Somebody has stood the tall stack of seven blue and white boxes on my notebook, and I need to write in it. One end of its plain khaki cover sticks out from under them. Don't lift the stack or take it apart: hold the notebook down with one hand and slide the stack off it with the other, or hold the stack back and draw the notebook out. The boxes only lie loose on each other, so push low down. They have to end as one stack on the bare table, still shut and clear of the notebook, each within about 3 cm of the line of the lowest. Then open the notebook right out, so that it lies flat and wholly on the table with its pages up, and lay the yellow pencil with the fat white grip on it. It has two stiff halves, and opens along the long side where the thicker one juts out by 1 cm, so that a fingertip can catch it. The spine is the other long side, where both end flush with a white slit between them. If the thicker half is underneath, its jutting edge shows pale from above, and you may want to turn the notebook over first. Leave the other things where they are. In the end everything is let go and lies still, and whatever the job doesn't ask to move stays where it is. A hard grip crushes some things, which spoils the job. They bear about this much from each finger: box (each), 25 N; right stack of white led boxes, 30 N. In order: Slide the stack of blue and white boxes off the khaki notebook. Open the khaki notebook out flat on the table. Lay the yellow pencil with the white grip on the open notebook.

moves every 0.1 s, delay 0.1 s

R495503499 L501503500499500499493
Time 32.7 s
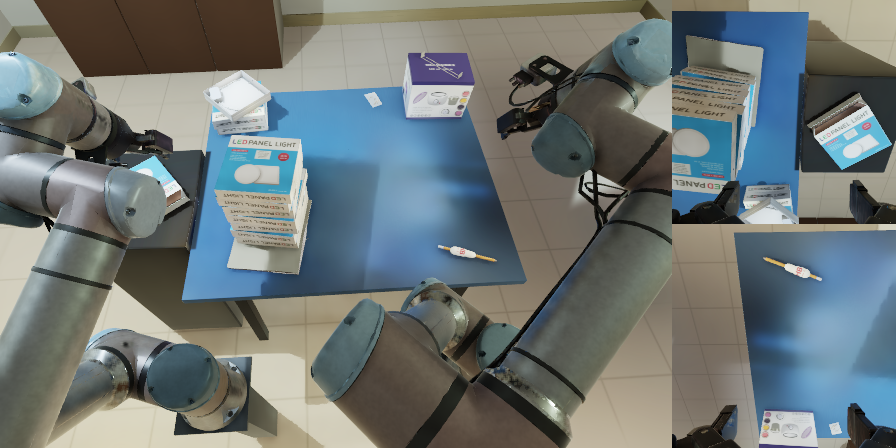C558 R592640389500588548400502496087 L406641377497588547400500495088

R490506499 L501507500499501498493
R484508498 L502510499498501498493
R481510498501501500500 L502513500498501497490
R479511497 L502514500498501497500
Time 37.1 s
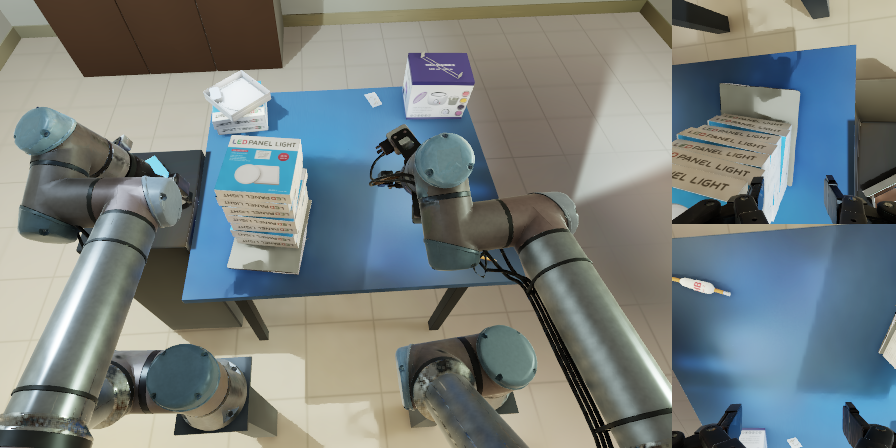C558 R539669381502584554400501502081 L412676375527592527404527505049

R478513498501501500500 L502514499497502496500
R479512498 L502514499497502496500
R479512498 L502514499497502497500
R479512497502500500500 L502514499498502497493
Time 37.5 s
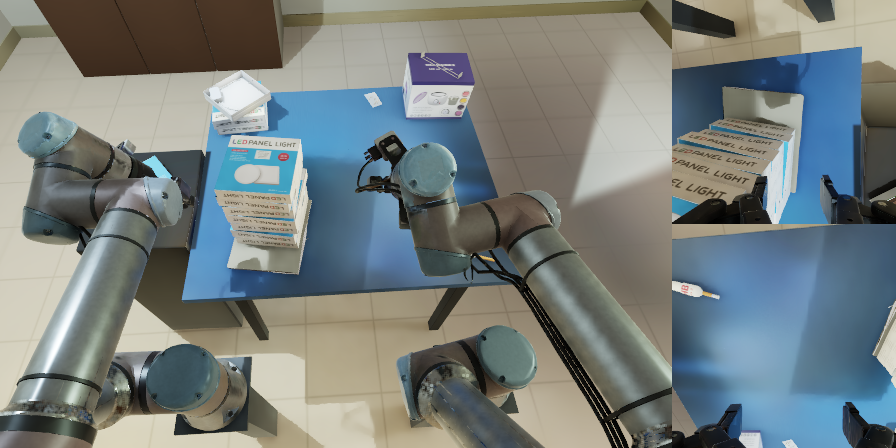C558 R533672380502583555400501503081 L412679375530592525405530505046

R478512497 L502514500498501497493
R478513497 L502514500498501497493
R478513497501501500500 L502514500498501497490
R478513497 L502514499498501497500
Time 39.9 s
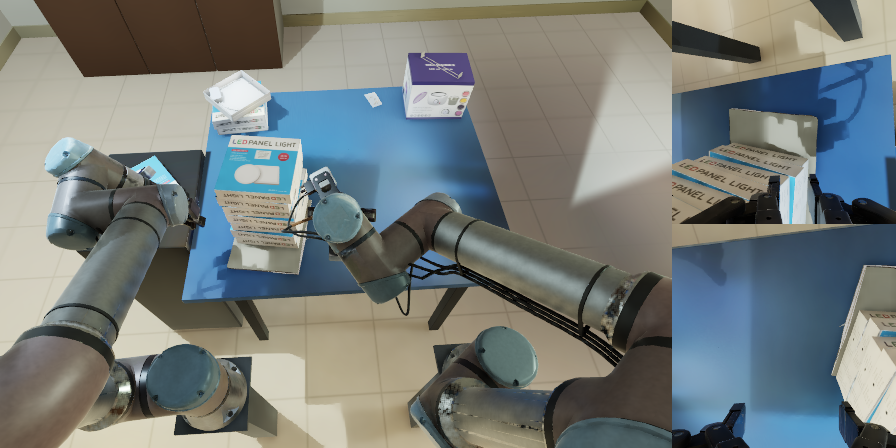C558 R502689376504581559400501506076 L416699374546588512411545508025

R478511498 L502514499498501497493
R478511498 L502514499498501497493
R478511498 L502514499498501497490
R478511498 L502514499498501497500
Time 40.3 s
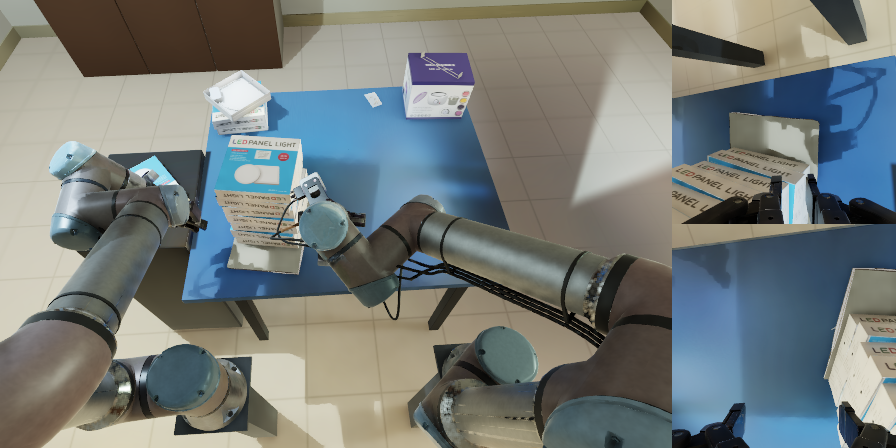C558 R497693375505580560400501507076 L416703374549587509413548508018

R477511498501501500500 L502514499498502496500
R477511498 L502514500498502496500
R477511498 L502514500497502496500
R478511498502501500500 L502514500497501497500
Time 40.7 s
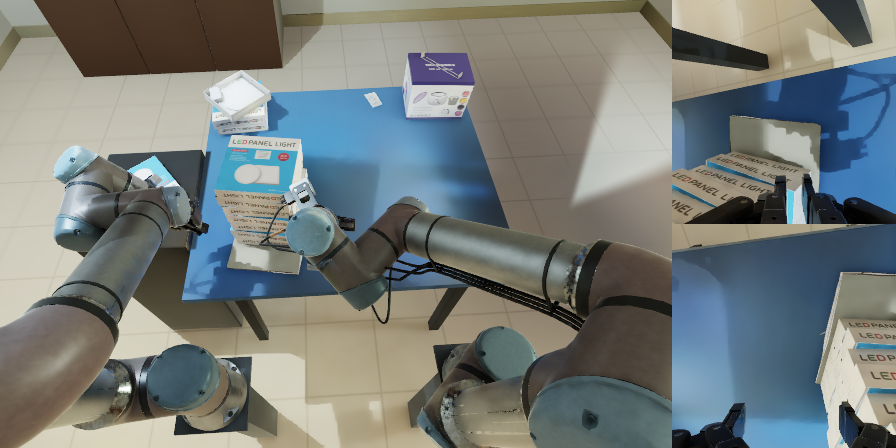C558 R492695374505580560400501507076 L417705373551586507414551509015

R478511497 L502514499497501497500
R478511497 L502514499498501497500
R478511497 L502514499498501497500
R477511498 L502514499498502497500
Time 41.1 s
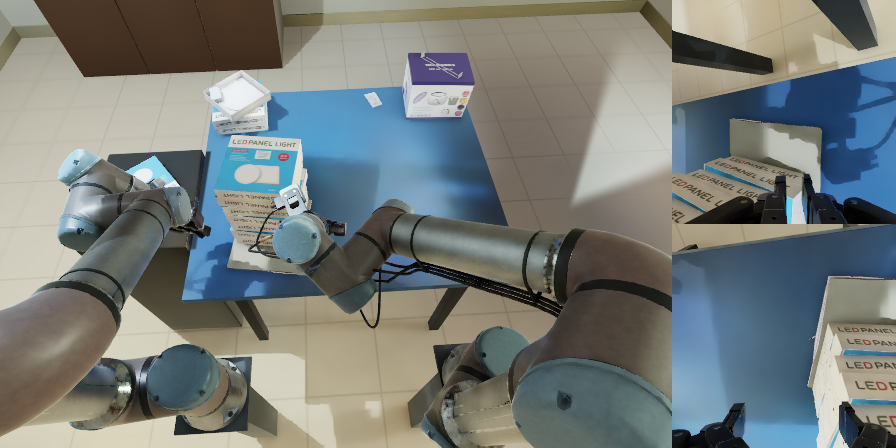C558 R487698373505579561400501508076 L417709373553584505416553508015

R477511498 L502514499498502497500
R477511498501501500500 L502514499498502497500
R477511498 L502514499498501497500
R478511498502501500494 L502514499498501497490
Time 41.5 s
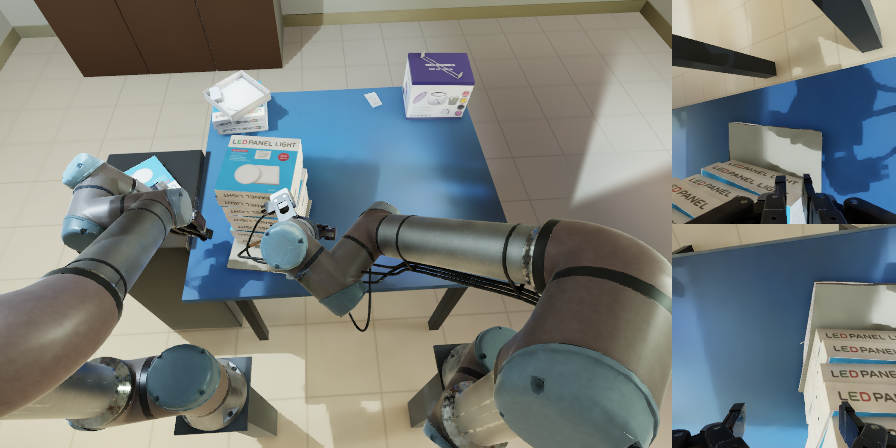C558 R482701372506579561400501508076 L418712373556583502417555509015

R478512498502501500494 L503514499498501497490
R478512498502501500494 L503514499498501497490
R478512498 L503514499498501497490
R478512498 L503514499498501497495
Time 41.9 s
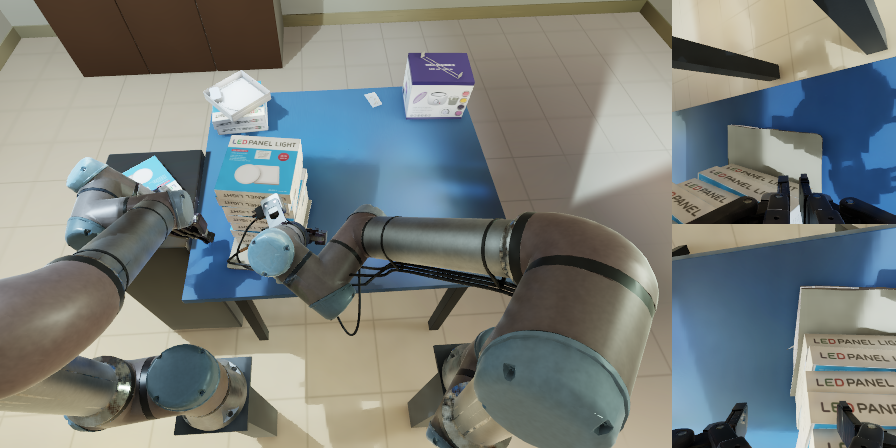C558 R477704372506578562400501509072 L418715373558582501419557509008

R478512498 L503514500498501497500
R478512498 L503514500498502497500
R478512498 L503514500498502497500
R479514499 L504514499498502498490
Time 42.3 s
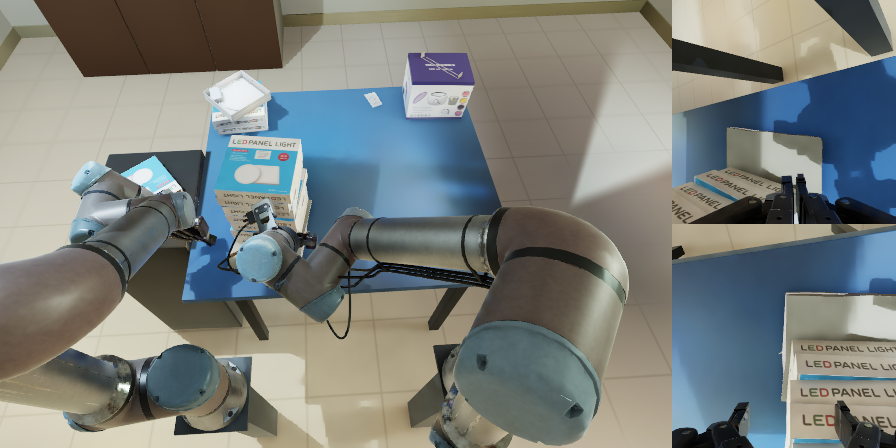C558 R471707371506578563400501509070 L419719373560580498420560508005

R480515500501501501500 L504514499498501498495
R481516501 L505513499
R481517502 L506513499498501498495
R482517502 L506513499
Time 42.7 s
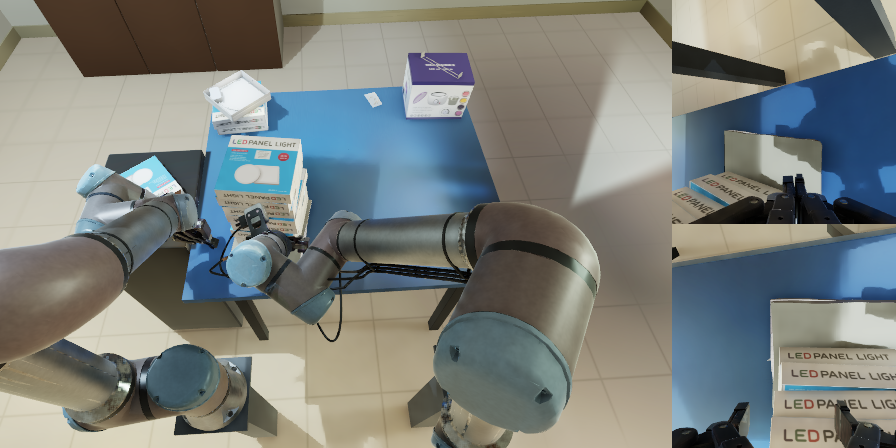C558 R466711371506578563400500510070 L420722372561579497421561508000

R482517502 L506513499498501498500
R482518502 L506514499
R482517502501500500500 L506513499498501498500
R483518503 L506513499
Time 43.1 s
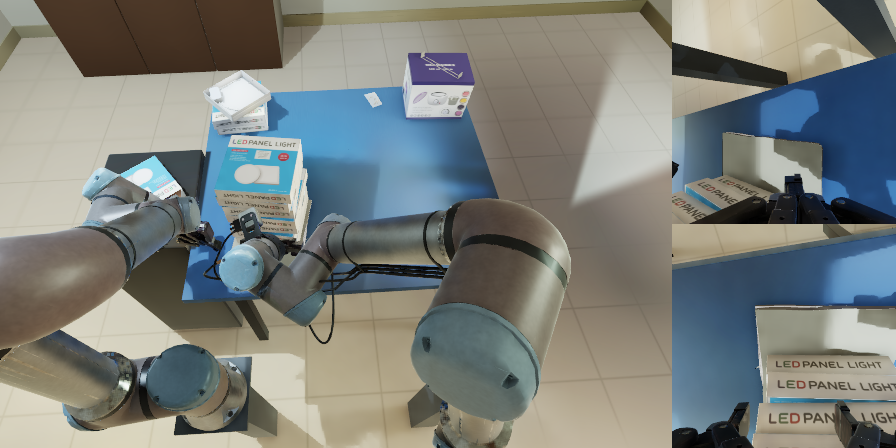C558 R463714371506577563400500510070 L421725372562578495422562508000

R485519504 L507512499
R486520504 L507512499
R488521505 L508512499
R488522505 L508512499
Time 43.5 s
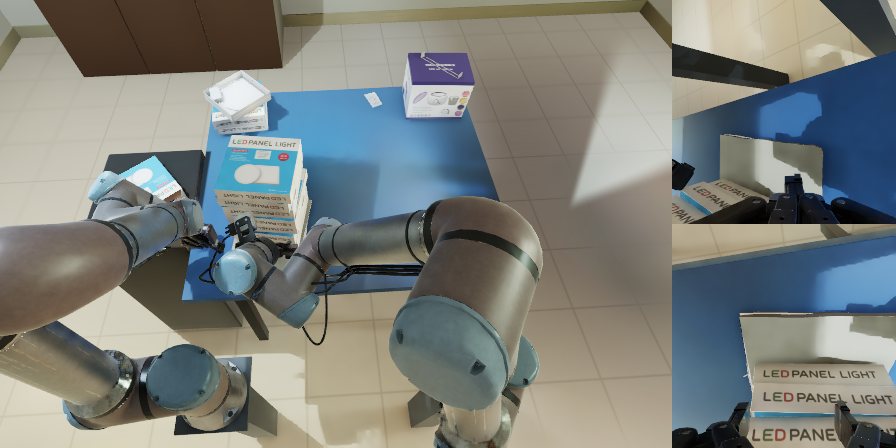C558 R459719372506577563400500510070 L423728372563577494423563508000

R488522506 L509512499500500499500
R488522506 L509512499
R489521506 L508511499
R491516504 L506509499
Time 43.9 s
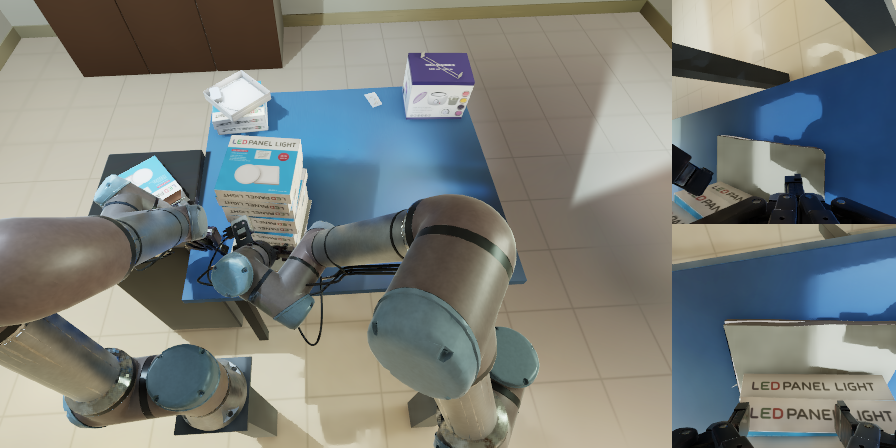C558 R456724373506577564400500510070 L425730372563577494423564508000

R492515504 L506508499
R493515504 L506507499
R493515504 L506507499
R493514504 L506507499
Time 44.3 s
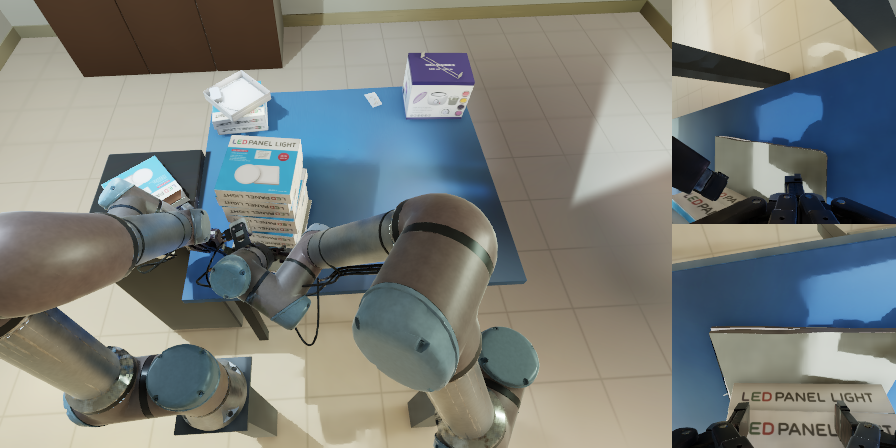C558 R454728374506577564400500510070 L427733372564577494424564508000

R494514504 L506507499
R494513504 L506507499
R495512504 L505506499
R495510504 L505505499
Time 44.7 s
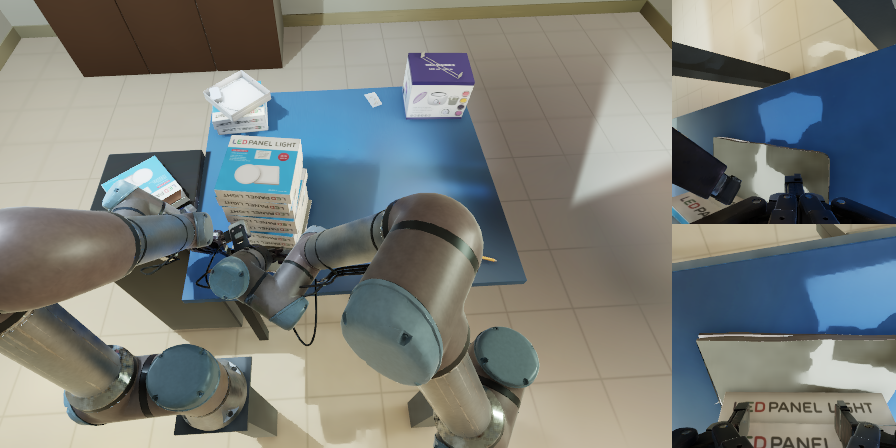C558 R453731375506577564400500510070 L428734372564577494424564508000

R496509503 L504505500
R496508503 L504504500
R497508503 L504504500
R497507503 L503504500
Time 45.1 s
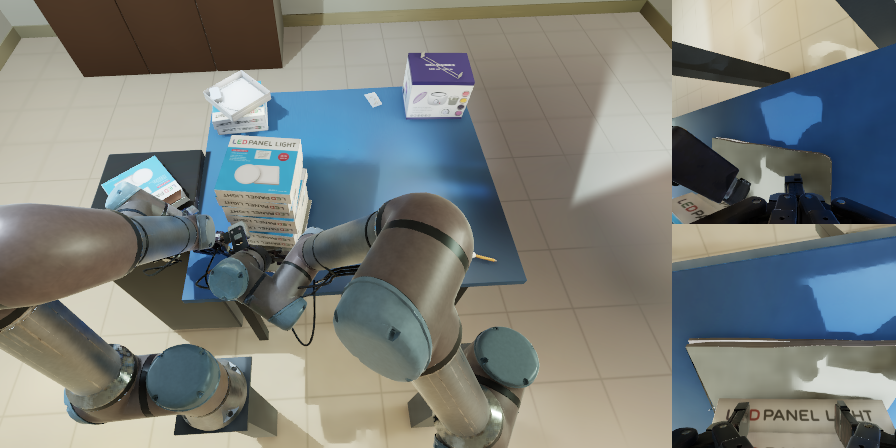C558 R452734375506577564400500510070 L429735371564577494424564508000

R497507503 L503503500
R497506503 L503503500
R498505502 L502503499
R498505502 L502503499
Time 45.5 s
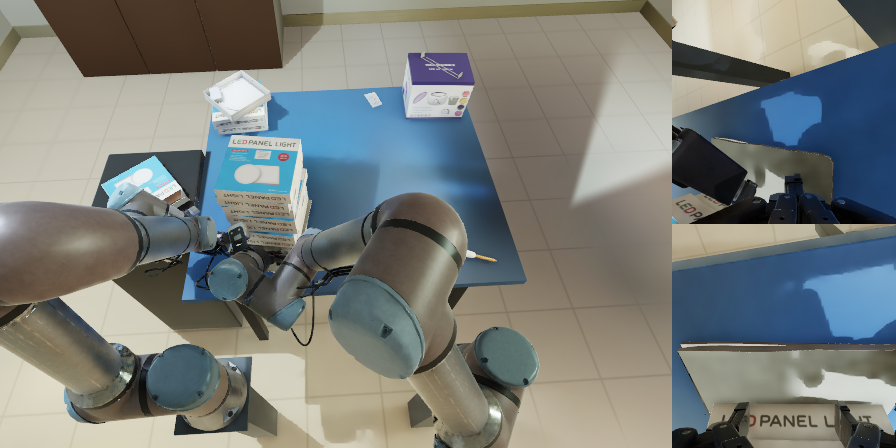C558 R451735376506577564400500510070 L429736371564577494424564508000

R498504502 L502502499
R498504502 L502502500
R498504502 L502502500
R498504502 L502502500
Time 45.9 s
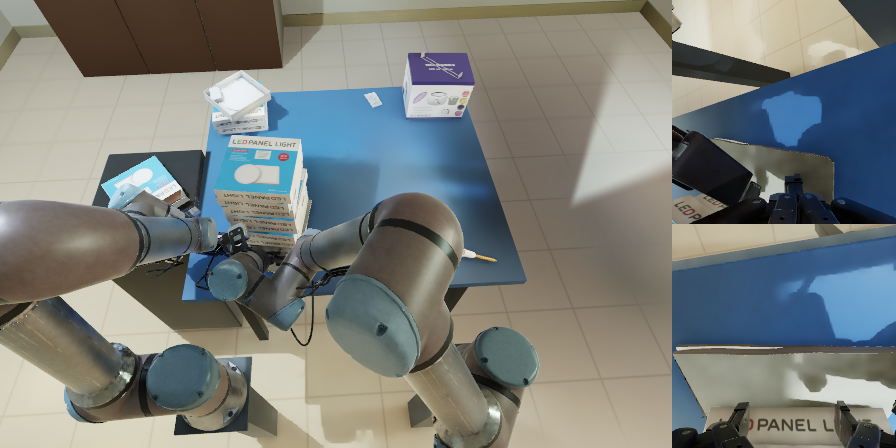C558 R451736376506577564400500510070 L430736371564577494424564508000

R498504502 L502502500
R498504502 L502502500
R498504502 L502502500
R498504502 L502502500
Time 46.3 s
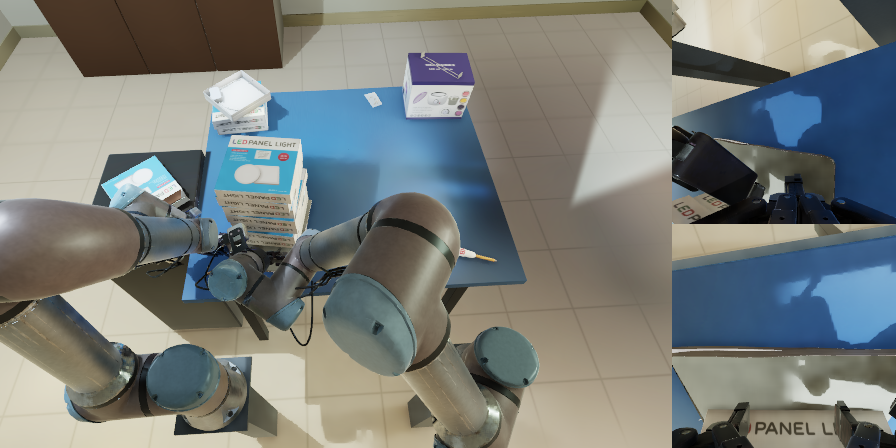C558 R450737376506577564400500510070 L430737371564577494424564508000

R498504502 L502502500
R499503502 L501502500
R499502501
hold
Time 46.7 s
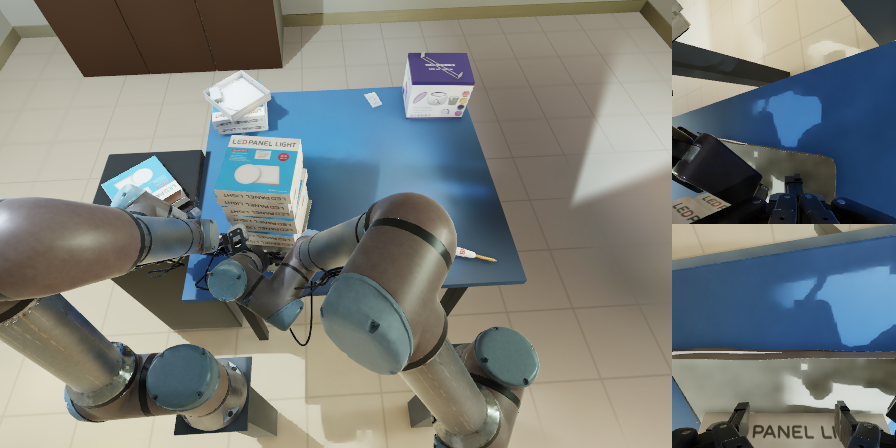C558 R450738376506577564400500510070 L431737371564577494424564508000

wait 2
R500501502 L501502500
R500501502 L501504500
R501501503 L501505500499501500500
R501501503 L500506500
R501501503 L500506499
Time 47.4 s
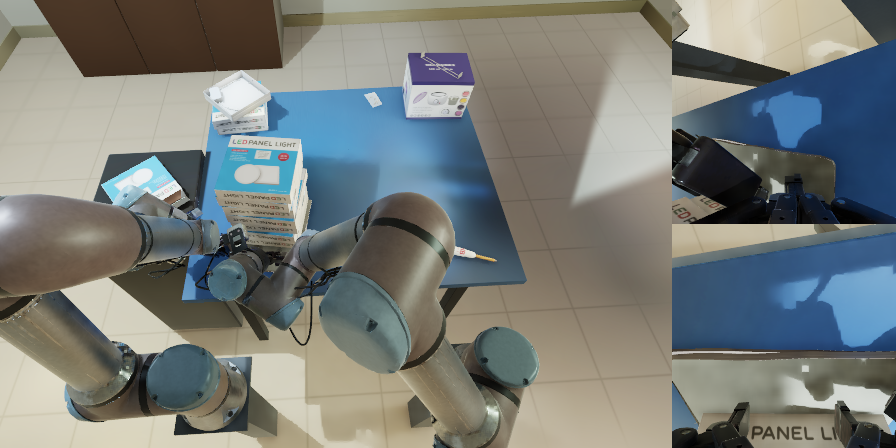C558 R450738377506577564400500510070 L431738371564577494424564508000

R501501503 L500505500
R501501502 L500504500
R501501503 L500503501
R501501503 L500503501
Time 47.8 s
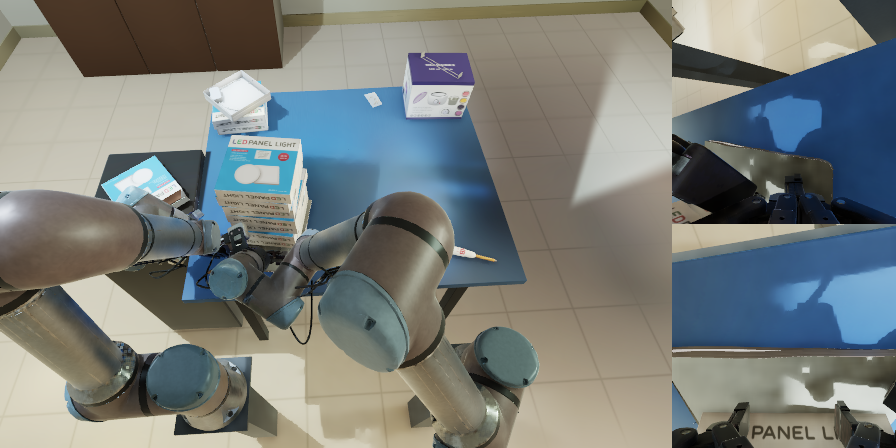C558 R450738378506577564400500510070 L431739371564577493424564508000

R501501503 L500503500
R501501503 L500503500
R501501503 L500503500
R501501504 L499502500
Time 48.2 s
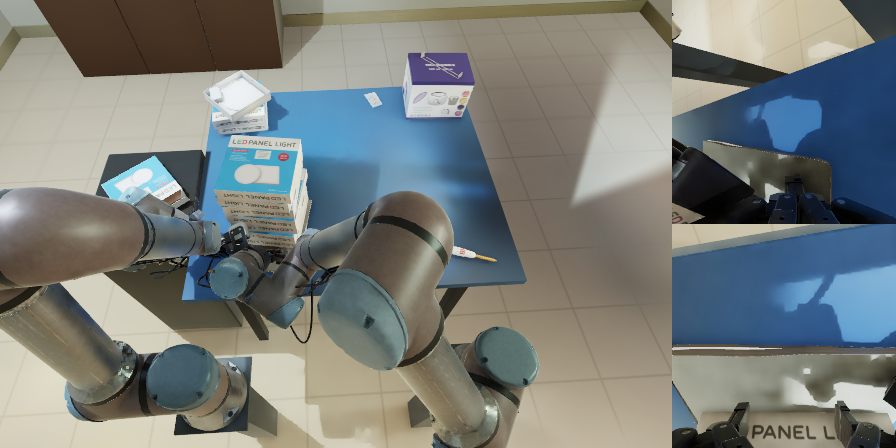C558 R450739378506577564400500510070 L431740371564577493424564508000

R501501504 L499502500
R501501504 L499502500
R501501504 L499502500
R501501504500501500500 L499503500
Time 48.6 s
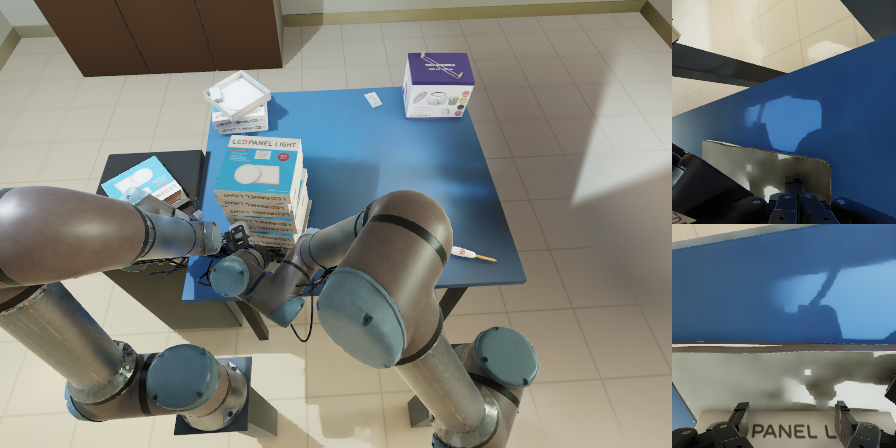C558 R451739379506577564400500510070 L431740371564577493424564508000

R500501503 L499503500
L499503499
L499503499
L499503499
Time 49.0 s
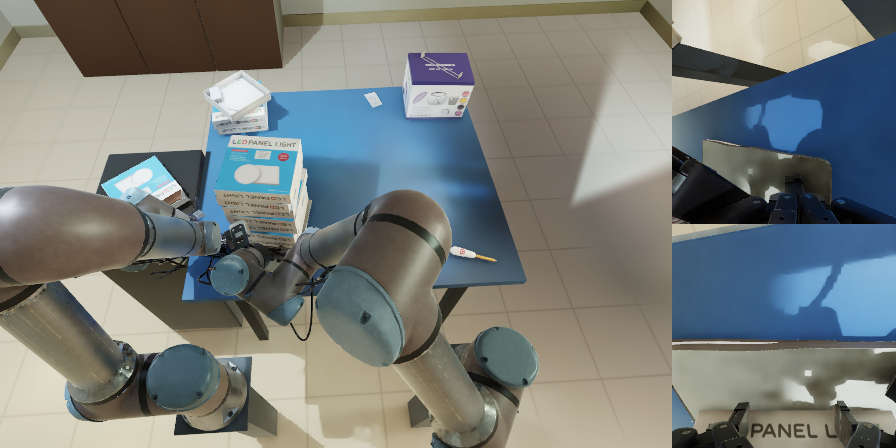C558 R451739380507577564401500510070 L431740371564576493424564508000

L499503499
L499503499
L499503499
L498503499
L498503499
L498503499
L498503499
L499503499
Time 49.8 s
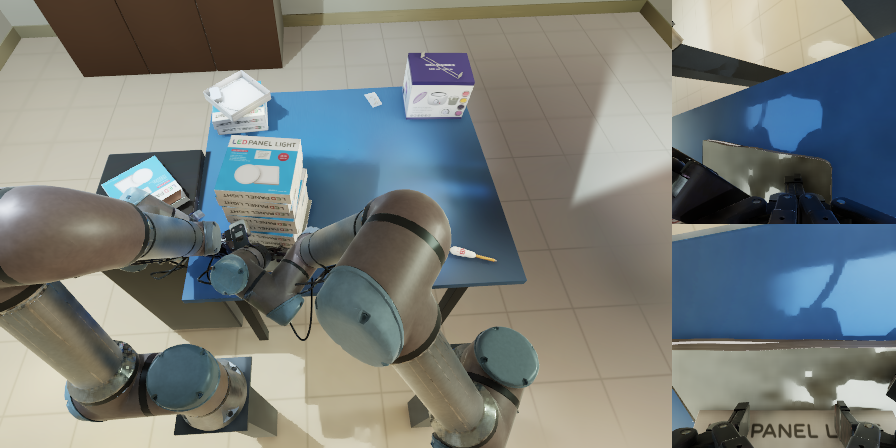C558 R451739380507577564401500511070 L431740371564576493424564508000

L499503499
R501499503 L499503499
R501499506 L499503499
R502499511 L499503499
R502500516 L499503500
R502500520 L499503499
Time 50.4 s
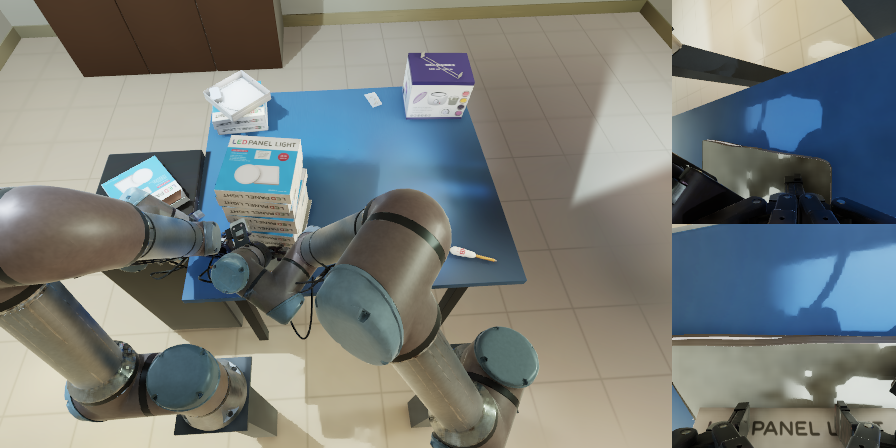C558 R451739381507577564401500511070 L431740371564576493424564508000

R503500523 L499503499
R503500524 L499503499
R503500525 L499503499
R503500525 L499503499
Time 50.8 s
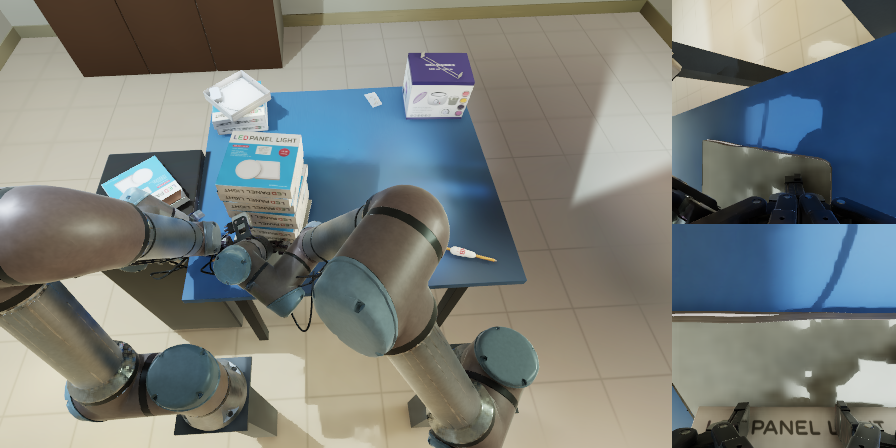C558 R451739386507577564401500511071 L431740371564576493424564508000

R503500525 L499503499
R503500525 L499503499
R503499525 L499503499
R503500525 L499503499
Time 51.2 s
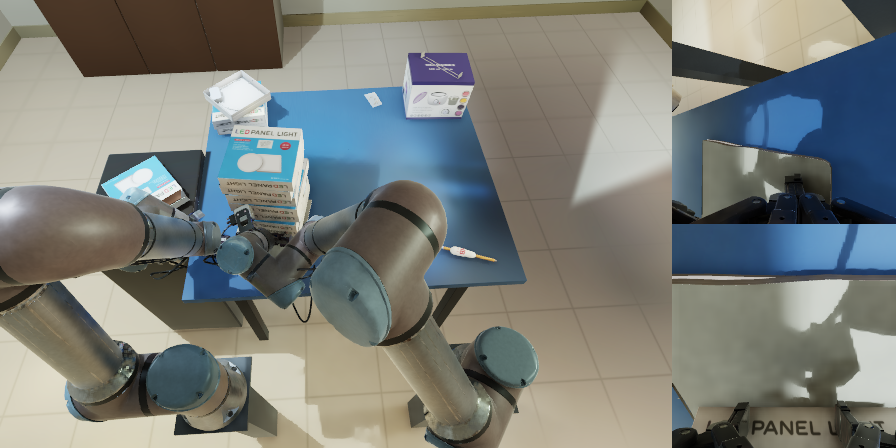C558 R452739392507577564401500511071 L431740371564576493424564508000

R503500525 L499503499
R503500525 L499503499
R504500525 L499503499
R504499525 L499503500
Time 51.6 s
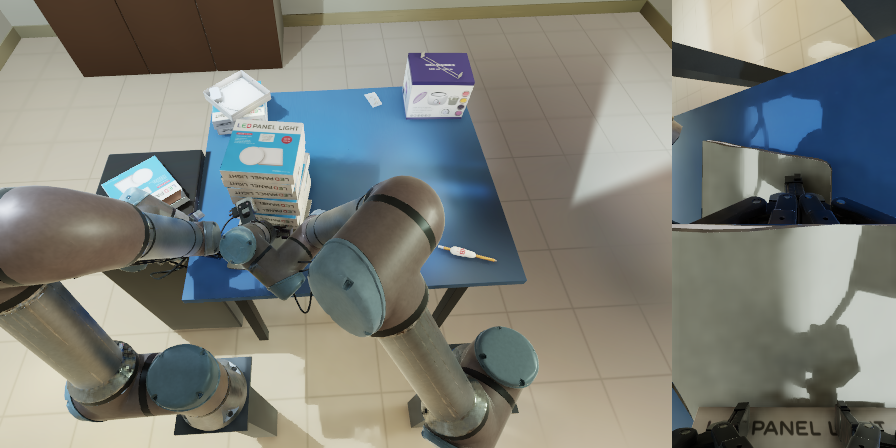C558 R453739399507577564401500511071 L431740371564576493424564508000

R504500525 L499504500
R503499525 L499503500
R503500525 L499503500
R503500526 L498503499
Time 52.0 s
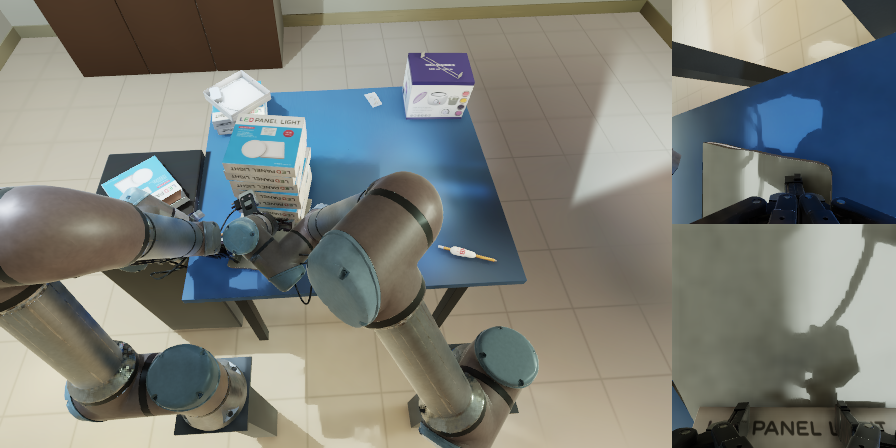C558 R453739404507577564401500511071 L431740371564576493424565508000

R503500525 L498503499
R503500525 L498503499
R503500525 L498503499
R504500525 L498503499
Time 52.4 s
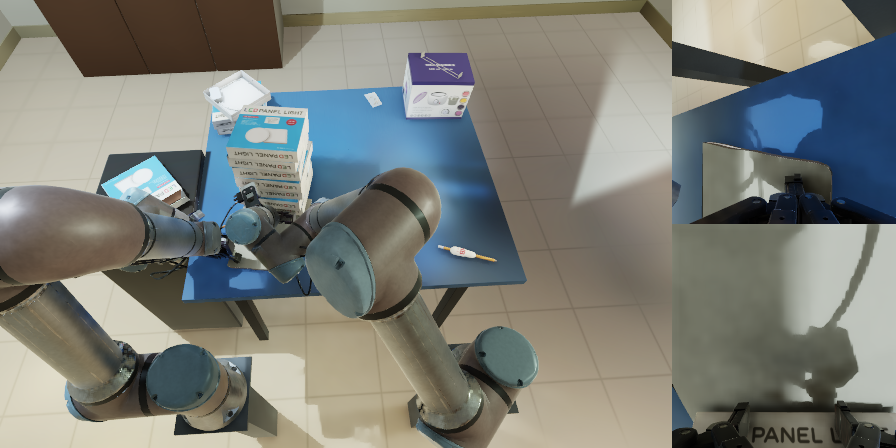C558 R454739410507577564401500511071 L431740371564576493424565508000

R503500525 L499503499
R504500525 L499503499
R503500525 L499503499
R504500526 L499503499
